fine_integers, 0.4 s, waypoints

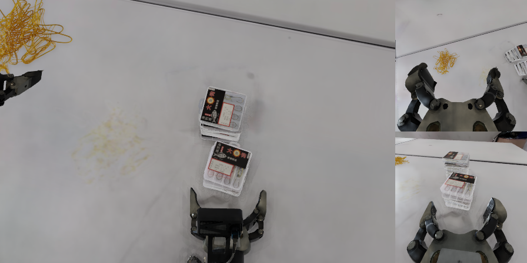R 357 -32 36, 97 14 -18, 15 -99 3, 117. L 463 335 224, 79 -23 -56, -29 -96 -1, 120. Camera 191 -9 1031, 25 5 -97, 18 -98 0
35679,-3169,3590,-23538,-2048,-19572,11688,46340,33524,22389,26384,-4005,14031,12020

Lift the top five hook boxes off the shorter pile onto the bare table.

36454,-3268,3073,-24225,-1975,-19823,11586,46340,33524,22389,26384,-4005,14031,12020
